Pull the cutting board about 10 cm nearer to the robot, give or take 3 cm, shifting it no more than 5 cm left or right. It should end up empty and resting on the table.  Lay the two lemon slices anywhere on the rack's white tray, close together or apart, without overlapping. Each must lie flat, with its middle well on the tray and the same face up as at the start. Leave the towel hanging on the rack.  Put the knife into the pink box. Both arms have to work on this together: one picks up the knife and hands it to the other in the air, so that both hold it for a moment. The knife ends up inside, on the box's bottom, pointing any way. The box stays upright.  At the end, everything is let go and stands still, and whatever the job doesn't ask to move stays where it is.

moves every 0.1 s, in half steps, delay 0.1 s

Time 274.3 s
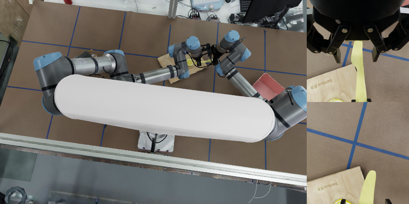C576 R609858422483599497514499401055 L589856419534594504513500401021

R500500500500500500460
R500500500500500500460
R500500500500500500473
R500500500500500500474
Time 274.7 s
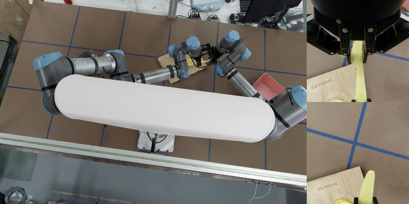C576 R609858422483599497514499401024 L589856419534594505513500401021

R500500500500500500476
R500500500500500500476
R500500500500500500476
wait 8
L500500500500500500540
L500500500500500500540
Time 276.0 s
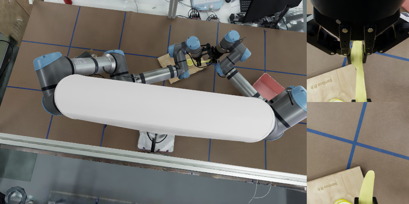C576 R609858422483599497514499401024 L589856419534594504513500401021

L500500500500500500540
L500500500500500500540
L500500502500498500540
L500500502500498500527
